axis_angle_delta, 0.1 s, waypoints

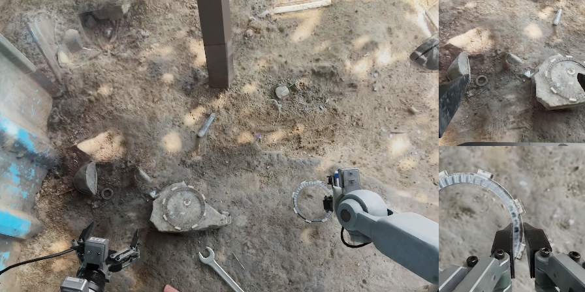R 387 -342 47, 26 -7 -96, 6 -99 9, 11. L 297 211 230, 79 -12 -60, -15 -99 0, 101. Camera 178 -25 1222, 30 0 -96, -1 -100 0

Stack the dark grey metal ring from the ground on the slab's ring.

right position: 0.3 7.6 6.0; rotation: 0.57 -0.74 0.35 0.9; gripper: 0.0
